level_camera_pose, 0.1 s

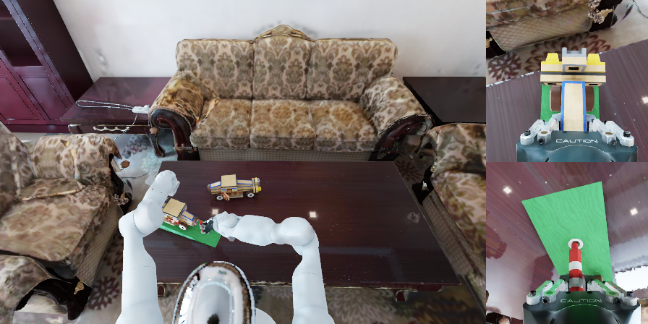R -250 1180 695, -57 71 41, -58 1 -82, 20. L -489 1136 786, -37 92 14, 35 0 94, 31. Camera 1262, -2 71 70, 100 3 0
R438795424443571541442501418020 L378784447463592514535500594031

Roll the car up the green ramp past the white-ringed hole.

R438796424443571541442500419000 L378784447463592514535500594026
